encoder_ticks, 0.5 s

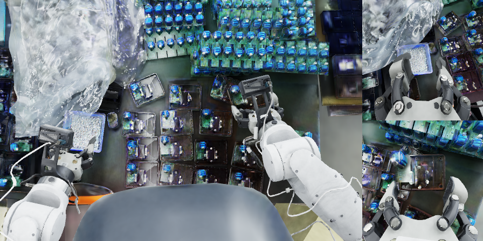R joints -90 -42 68 -129 -56 31 56, 391 -216 106, 67 13 -73, 19 -98 0, 96. L joints 124 -71 -92 -138 72 -4 -39, 322 225 131, 77 -23 -59, -28 -96 1, 46. Camera 189 -17 1010, 18 -1 -98, -7 -100 0
1029,1565,2827,581,1409,2398,2680,96,3462,1244,999,481,2871,2001,1601,46

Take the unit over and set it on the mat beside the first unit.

1134,1520,2714,591,1388,2290,2717,56,3321,1252,1111,477,2888,1961,1488,46
